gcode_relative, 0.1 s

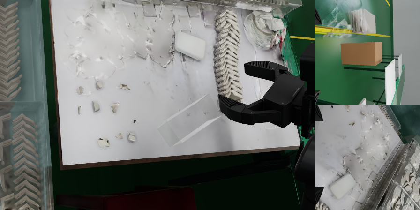R 356 -449 138, 53 42 -74, 64 -77 1, 94. L 476 241 182, 95 -12 -27, -12 -99 -1, 94. Camera 156 -3 697, 24 -45 -86, -13 -89 43

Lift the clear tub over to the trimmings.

T1 G91 G1 X-5.6 Y-3.6 Z-7.9 A-0.2 B2.0 C3.2 S94.4
